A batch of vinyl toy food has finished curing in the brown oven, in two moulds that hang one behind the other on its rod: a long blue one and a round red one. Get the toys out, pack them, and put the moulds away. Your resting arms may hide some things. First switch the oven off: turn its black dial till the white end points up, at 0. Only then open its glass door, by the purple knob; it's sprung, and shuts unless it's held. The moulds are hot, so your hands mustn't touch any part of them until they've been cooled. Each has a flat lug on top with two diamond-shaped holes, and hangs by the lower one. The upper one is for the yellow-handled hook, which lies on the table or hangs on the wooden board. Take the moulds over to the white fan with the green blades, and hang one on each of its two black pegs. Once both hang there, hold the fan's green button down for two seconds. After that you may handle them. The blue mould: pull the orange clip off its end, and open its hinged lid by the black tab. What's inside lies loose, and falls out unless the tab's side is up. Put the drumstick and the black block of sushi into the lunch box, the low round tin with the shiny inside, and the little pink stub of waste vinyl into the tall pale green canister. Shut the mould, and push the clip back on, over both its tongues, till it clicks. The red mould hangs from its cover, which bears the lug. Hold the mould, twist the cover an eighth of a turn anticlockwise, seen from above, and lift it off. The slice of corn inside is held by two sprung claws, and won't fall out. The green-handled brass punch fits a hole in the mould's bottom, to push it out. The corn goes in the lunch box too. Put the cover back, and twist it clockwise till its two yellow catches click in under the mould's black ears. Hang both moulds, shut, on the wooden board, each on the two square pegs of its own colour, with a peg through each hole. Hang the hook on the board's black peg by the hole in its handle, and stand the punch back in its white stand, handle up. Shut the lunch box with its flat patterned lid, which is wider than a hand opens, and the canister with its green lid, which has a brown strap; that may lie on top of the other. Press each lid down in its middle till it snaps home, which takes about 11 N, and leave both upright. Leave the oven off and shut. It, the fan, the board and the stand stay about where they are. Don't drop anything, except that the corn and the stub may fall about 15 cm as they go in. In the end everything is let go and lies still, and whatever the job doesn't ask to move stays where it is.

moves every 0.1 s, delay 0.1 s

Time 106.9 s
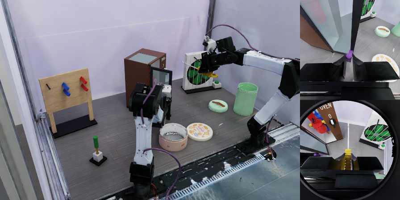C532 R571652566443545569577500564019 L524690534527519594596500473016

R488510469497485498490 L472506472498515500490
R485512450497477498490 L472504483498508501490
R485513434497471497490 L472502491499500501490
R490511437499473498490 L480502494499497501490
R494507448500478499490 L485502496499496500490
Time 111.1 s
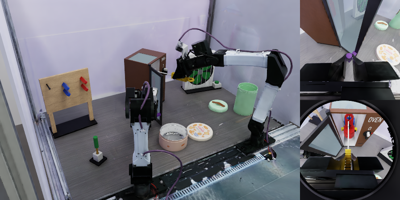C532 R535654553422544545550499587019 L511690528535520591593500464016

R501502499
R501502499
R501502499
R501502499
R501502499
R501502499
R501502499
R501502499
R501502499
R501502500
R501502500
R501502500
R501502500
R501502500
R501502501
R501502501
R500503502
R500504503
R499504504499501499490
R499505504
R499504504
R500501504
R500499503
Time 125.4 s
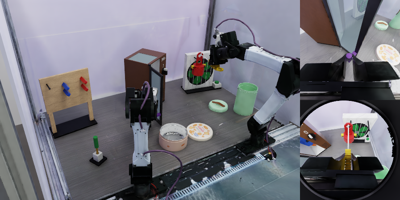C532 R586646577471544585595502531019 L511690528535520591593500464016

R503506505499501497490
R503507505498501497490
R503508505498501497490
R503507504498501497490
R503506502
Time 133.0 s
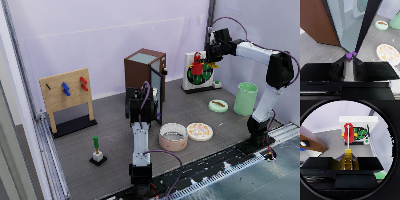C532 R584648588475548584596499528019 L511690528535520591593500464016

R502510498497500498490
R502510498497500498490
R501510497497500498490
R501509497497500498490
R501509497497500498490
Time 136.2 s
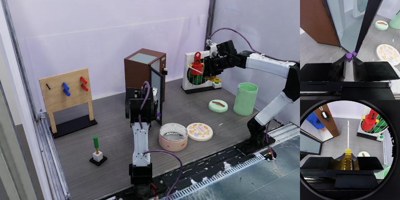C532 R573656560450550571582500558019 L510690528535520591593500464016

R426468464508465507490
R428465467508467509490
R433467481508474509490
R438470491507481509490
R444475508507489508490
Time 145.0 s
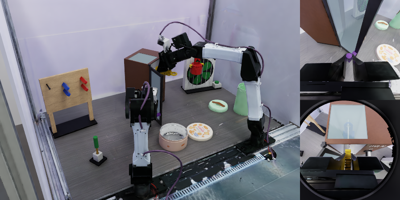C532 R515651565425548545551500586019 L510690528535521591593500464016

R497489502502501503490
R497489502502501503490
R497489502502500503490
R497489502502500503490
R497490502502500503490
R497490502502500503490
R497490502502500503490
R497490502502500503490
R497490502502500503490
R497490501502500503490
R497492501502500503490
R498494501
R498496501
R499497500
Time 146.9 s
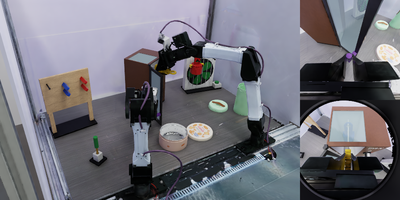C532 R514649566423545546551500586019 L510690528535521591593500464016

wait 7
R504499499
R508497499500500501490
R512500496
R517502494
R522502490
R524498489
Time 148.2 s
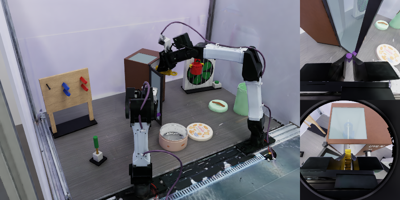C532 R516651565424546546551500586019 L510690528535521591593500464016

R524495488
R524494488
R524495489500500501490
R524498489
R524501489
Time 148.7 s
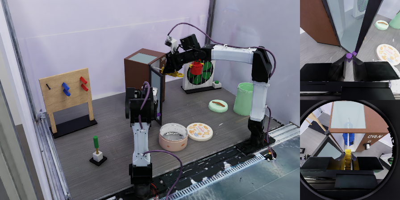C532 R523650560423545546551500586019 L510690528535521591593500464016

R525505488
R525506488
R525507488499500498490
R526507487
R526508487498500498490
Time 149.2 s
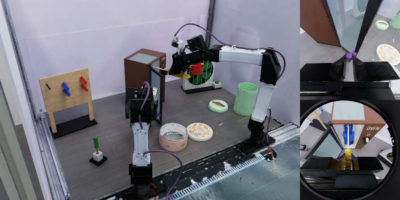C532 R531649555423545546551500586019 L510690528535521591593500464016

R531511486497500497490
R534513483497499496490
R540515479497499496490
R545517477496499495490
R548518478496500494490
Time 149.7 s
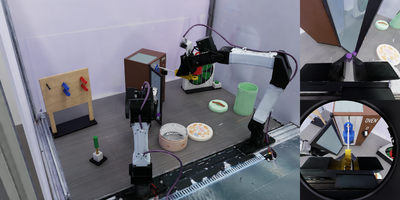C532 R541649549423544546551500586019 L510690528535521591593500464016

R548517479497500494490
R547517484497501494490
R547517488497501494490
R547515499498504494490
R547514507498506494490
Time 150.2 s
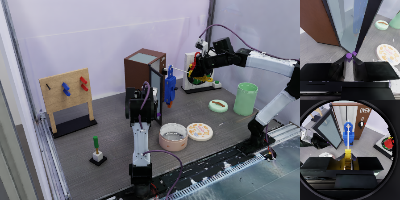C532 R557646543424542549554500584019 L510690528535521591593500464016

R548512516498509494490
R548512521498510494490
R549513524498512494490
R548514524497512495490
R548515524497513496490
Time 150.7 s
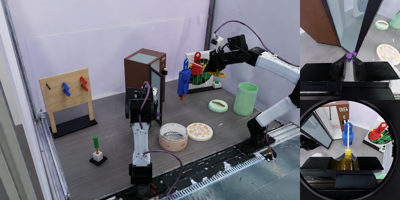C532 R576643552433540563568497573019 L510690528535521591593500464016

R547516524496513497490
R545520525494514498490 L504494510503493499490
R544524527493515499490 L508488521505485499490
R545526528492516499490 L519489526504481498490
R546526528492517500490 L522490530504477498490
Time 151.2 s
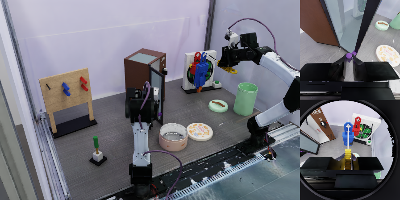C532 R596642564451538578584497554019 L514690529533521592594500467016

R545517531495518500490 L522490533504477498490
R544508532498519501490 L519491533504477497490
R534506532499515501490 L518491536504479498490
R526503533499512501490 L517491537504481498490
R508505530499506501490 L515491539504483498490
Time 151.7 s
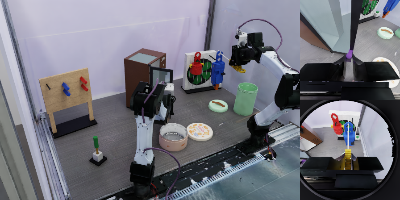C532 R614645574471541587595498532019 L528690539517522596598500482016

R495505528498502501490 L514492540504484498490
R490506526498499501490 L509492542504485498490
R488507525 L505492543504486498490
R490506520498499501490 L497492544504486498490
R492506515498499501490 L490492544504486498490
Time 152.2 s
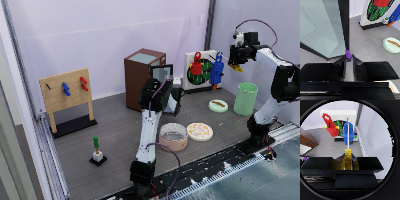C532 R614649583475544586596498529019 L534690555501522597600500499016

R495502510 L486493543504487499490
R498499508 L484493542504488499490
R499498506 L484495534503491499490
R499498506 L486496527503493500490
R499499505 L488498518503496500490
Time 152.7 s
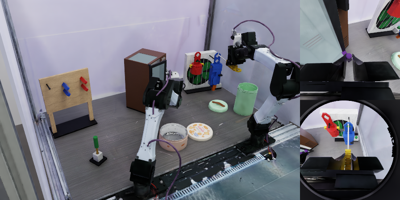C532 R612650585474546585595499530019 L531690570488522597599500512016

R499499505 L490499515502497500490
R499499505 L492500512502498500490
R499500503 L493500511503498500490
L495500508
L497500505
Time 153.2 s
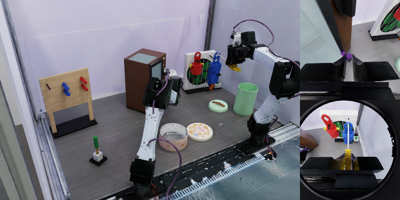C532 R612650586474545585596499529019 L528690575485522596599500515016

L498500504
L499500503
L499500503
L499500503
L499500503
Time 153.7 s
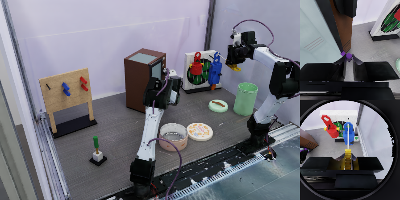C532 R612650586474545585596499529019 L528690575485522596599500515016

L499500503
hold
hold
hold
hold
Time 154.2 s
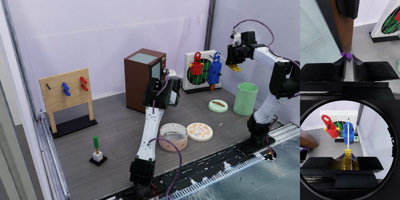C532 R612650586474545585596499529019 L527690576484520597599500516016

hold
hold
hold
hold
hold
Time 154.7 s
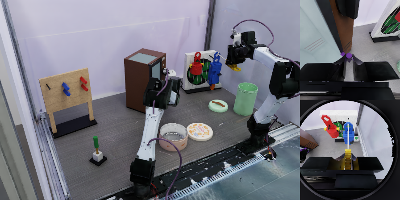C532 R612650586474545585596499529019 L527690576484520597599500516016

hold
hold
hold
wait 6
R500500501 L501500500499501499530
R499499502 L501500500500501499530
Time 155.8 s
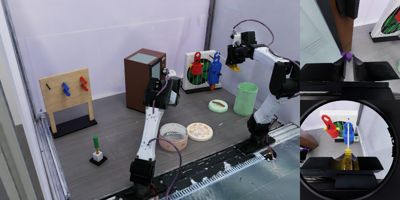C532 R612650586474545585596499529019 L527690576484520597599500516016

R498498505 L501500500500501500527
R497498508 L502498500
R496498512499499500490 L502498500
R495497514 L502498500
R495497513 L507499489
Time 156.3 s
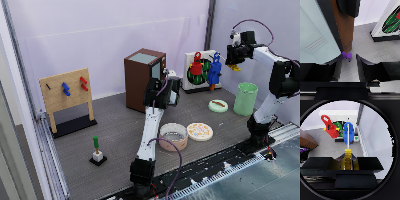C532 R612650588474546585596500529019 L526690576484521596599500516044

R495498510499499500490 L511500478
R496498507 L510498467500500499500
R496496506 L507483463502499499500
R497497504 L508461467507498497500
R497497503 L506448472510498496500
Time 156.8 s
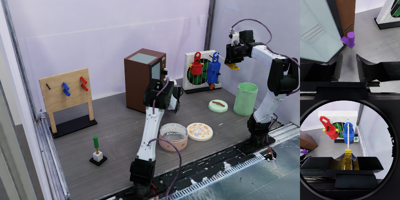C532 R612650590474547584596500529019 L526701566484529594599505515044

R497497503 L506450482511498496500
R497498503 L506461488509499496500
R497498502 L506472494507499497500
R497500501 L505480495505499498500
R498501499 L504480496505499498500
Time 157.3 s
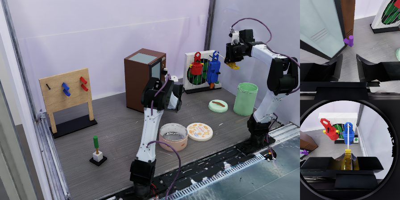C532 R611649591474546585596500530019 L527692561484524596599503516044

R498502499 L504480496505499498500
R499502499 L504480496505499498500
R500502499 L504480496505499498500
R500502499 L504480497505500498500
L503483499504500498500
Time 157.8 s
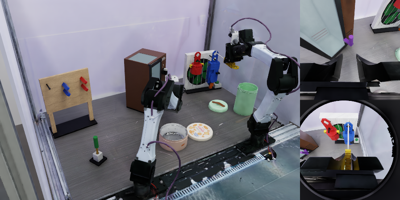C532 R611649591473546584595500530019 L528690560484523596599502516044

L500490500503500498500
hold
L499505500
L499506500
L500505501
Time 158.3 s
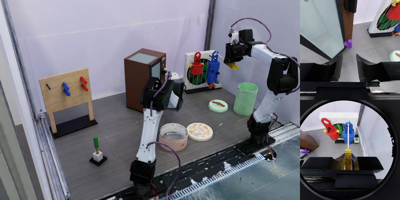C532 R611650591473547584595500530019 L529686560484519597599499517044

L500505501
L500505501
L500504501
L500504500
L500504500
L501504500
L501504500
L501504500
L501504500
L501504500
L501504500
L500504500
R500499502 L500504500
R499497505 L500503500
R498496509 L500502500
R497494513
R497493514
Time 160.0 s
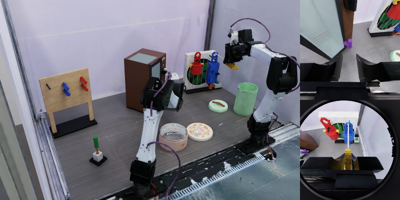C532 R610650592473548584595500530019 L529686560484520597599499517044

R497494514501500500490
R498506508498500500490
R499517504496500499490
R500519500495499500490
R500520499495500499490
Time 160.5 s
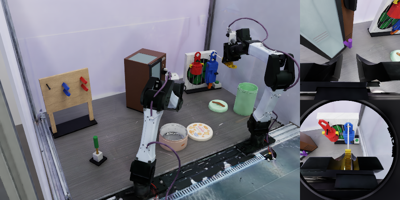C532 R609651596473549583595500531019 L529687559484520597599500517044

R500513500496500500490
R500506501498500500490
R500506500
R501506499
R501506499
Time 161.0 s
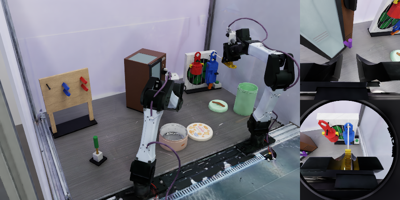C532 R609651596473549583595500531019 L529687559484520597599500517044

R500506499
R501506499
R501506499
R501506499
R500506499
R500506499
R501506499
R501506499
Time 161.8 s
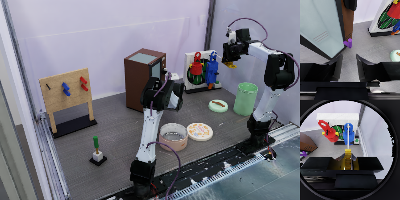C532 R609652597473549583595500531019 L529687559484520597599500517044

R501505499
R501504498
R501504498
R501503498
R501503498
R500503498
R500503498
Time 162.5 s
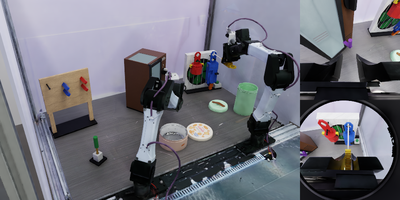C532 R609652597473549583595500531019 L529687559484520597599500517044

R500503498
R501502499
hold
hold
hold
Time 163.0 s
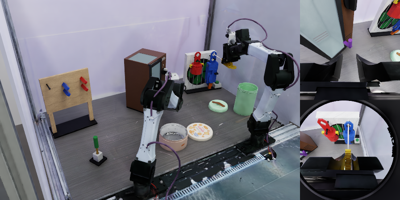C532 R609653596473550582595501531019 L529687559484520597599500517044

hold
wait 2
R502505496499500500490 L497513489490508504500
R504509493498501499490 L494526477479517508500
R505511490 L488526452469527511500
R506513488 L479516431464533512500
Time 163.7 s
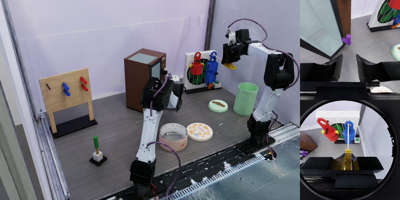C532 R609654596473551582595501531019 L529692557491530595600504509044

R506508487499501500490 L475486423468535510500
R505507485 L478465424473537508500
R505508484 L478466423475537508500
R506510483498501499490 L476476420473537509500
R508511480 L473482424474537510500
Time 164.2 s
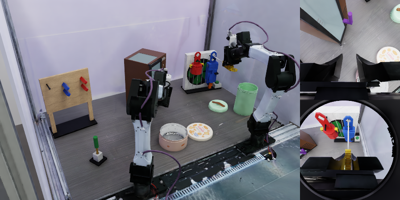C532 R610656593473551582595501530019 L517683534517559579595511472044

R510511479498502499490 L470481427475537511500
R510512466498499498490 L467485433477538512500
R510515455497496497490 L464489437477538513500
R514500446499488490490 L460493443478538514500
R518481445503481484490 L457497448478538514500
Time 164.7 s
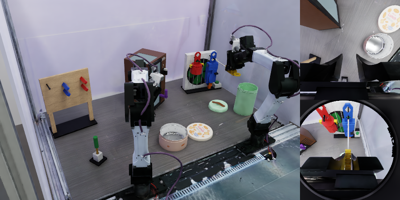C532 R613658585474552581595501530019 L502675517529578556580513441044

R526461450507474476490 L450505453476538517500
R530451452508469471490 L445507455475538518500
R534445464509471466490 L447507459476537518500
R536450472509474464490 L449507461477535517500
R536461488506482460490 L459507466480529514500
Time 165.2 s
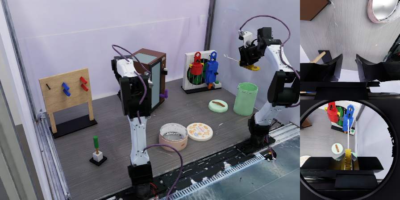C532 R626641568471552580583472549019 L478674506524594524547510412044

R538469504504489457490 L467507472483524511500
R535471525504497455490 L479505481489515507500
R534468540507503454490 L487503488493507503500
R524470554508506454490 L494501491495503501500
R519471562509508455490 L497500492496502499500
